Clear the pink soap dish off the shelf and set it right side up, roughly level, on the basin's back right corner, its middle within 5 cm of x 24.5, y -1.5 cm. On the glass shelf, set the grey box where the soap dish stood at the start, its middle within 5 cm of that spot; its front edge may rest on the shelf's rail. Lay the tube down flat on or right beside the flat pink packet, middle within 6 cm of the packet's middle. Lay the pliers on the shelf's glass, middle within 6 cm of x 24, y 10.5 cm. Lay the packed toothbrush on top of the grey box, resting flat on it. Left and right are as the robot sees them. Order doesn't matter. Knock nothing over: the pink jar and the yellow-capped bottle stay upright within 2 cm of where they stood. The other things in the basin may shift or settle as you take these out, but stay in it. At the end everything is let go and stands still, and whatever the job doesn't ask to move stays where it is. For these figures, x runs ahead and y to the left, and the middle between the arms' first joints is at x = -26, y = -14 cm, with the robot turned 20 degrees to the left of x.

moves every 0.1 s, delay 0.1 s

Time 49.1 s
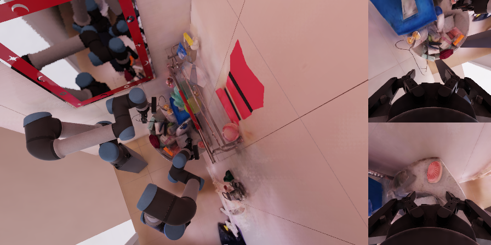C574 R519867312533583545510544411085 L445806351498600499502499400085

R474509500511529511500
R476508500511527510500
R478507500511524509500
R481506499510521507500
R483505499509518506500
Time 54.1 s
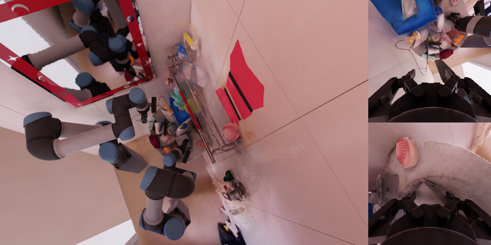C574 R509883315539581544468557424085 L445806351498600499502499400085

R496490505494485496500
R496489505496485495500
R497488505498487495500
R497488504500488495500
R496486503504488494500
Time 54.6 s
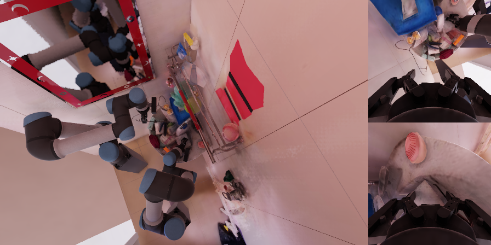C574 R508881316536582545481554418085 L445806351498600499502499400085

R495485502506488494500
R495484502509487493500
R494484501510487492500
R494484501511487491500
R493483502511486490500
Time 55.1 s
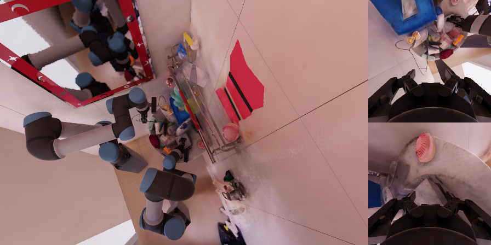C574 R507877317536576555496560420085 L445806351498600499502499400085

R493482502511486490500
R492482502511485489500
R491482503511485491500
R491483503510485492500
R490484503510486494500
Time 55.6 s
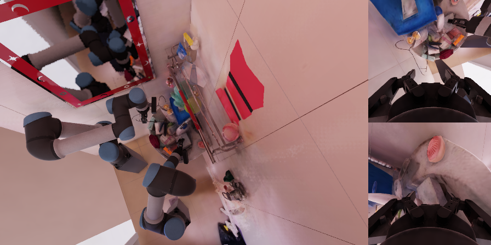C574 R505873317534566567514567427085 L445806351498600499502499400085

R490485503509486495500
R489487502508486495491
R488488501507485494491
R490491500505487495479
R492494498504489497479
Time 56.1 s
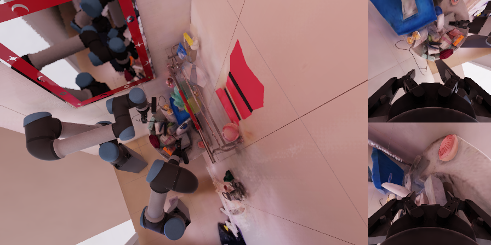C574 R501869318527558577528572436077 L445806351498600499502499400085

R494497497503491498487
R495499497503493499488
R497500497502495499500
R497501497501496499488
R497502497501497499488
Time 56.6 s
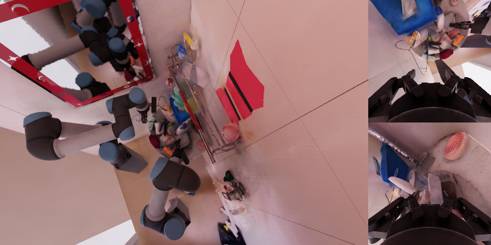C574 R500868317522555581535573441064 L445806351498600499502499400085

R497503497500497498488
R498502497
R498503498497499497486
R498503498495500496488
R499503499495500497488
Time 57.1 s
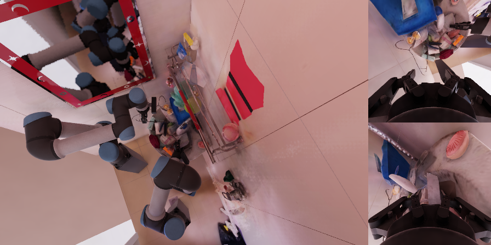C574 R499869317521555581538572441052 L445806351498600499502499400085

R499501499496500497488
R499500500497500498500
hold
hold
hold
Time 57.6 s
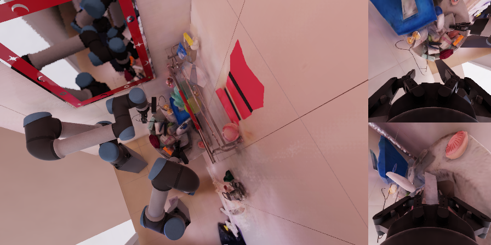C574 R499869317523557579539569439040 L445806351498600499502499400085

hold
hold
hold
hold
hold
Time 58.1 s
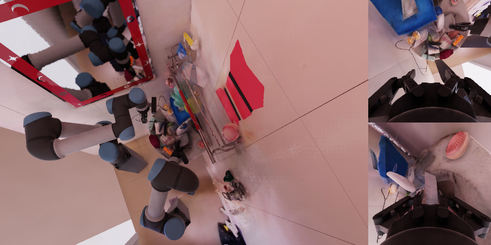C574 R499869317523557579539568439040 L445806351498600499502499400085

hold
R501501501
R501502502
R501502502
R501502502
R501502501500500501460
R501502500500500501460
R500502500500500501460
R501502500
R500502500500500500470
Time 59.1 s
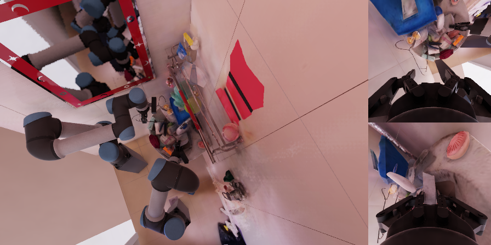C574 R499869317523557579539569439027 L445806351498600499502499400085

R500501500500500500473
R500500500500500500474
R500500500500500500474
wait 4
R502496496
R505492492
R507488488
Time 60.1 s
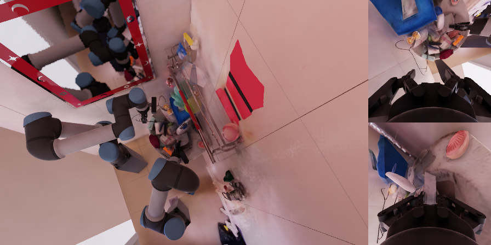C574 R499869317522558579539569439026 L445806351498600499502499400085

R508486485
R508487486
R507486486
R506485486
R505483485
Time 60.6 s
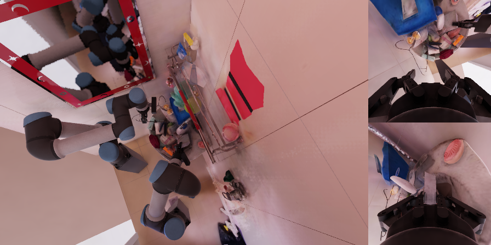C574 R501865313522557579539569439026 L445806351498600499502499400085

R505481485
R505480484
R504482486
R502482487
R500481488
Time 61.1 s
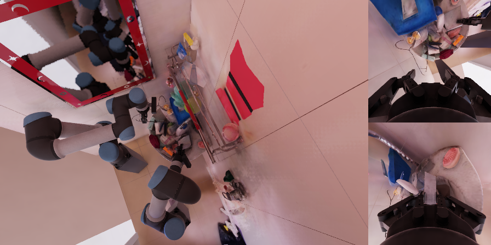C574 R503860309522557579539569439026 L445806351498600499502499400085

R498480488
R497479488
R496478488
R496478488
R497482490
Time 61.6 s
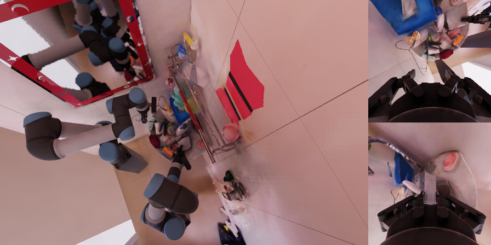C574 R502854306522557579539569439026 L445806351498600499502499400085

R495483489499500501490
R493484488498500502490
R492484487497499503490
R490483486496499504490
R490483486495498504490
